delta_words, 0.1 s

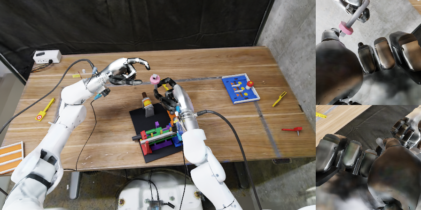R -8 593 472, -84 22 50, -50 5 -86, 9, tips -14 -156 235, -15 -173 236, 3 -143 142, 23 -147 143, 40 -148 124. L -51 540 485, 90 3 -44, 44 -13 89, 51, tips -48 137 234, -48 198 234, -19 151 138, 1 153 133, 18 163 120. Camera 875, 0 83 55, 100 0 0

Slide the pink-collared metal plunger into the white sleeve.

R right 0 close 9t500500500i500500500m500500500r500500500 L right 14 down 2 near 8 ccw 2 tipright 1 open 2t500500500i500499500m500500500
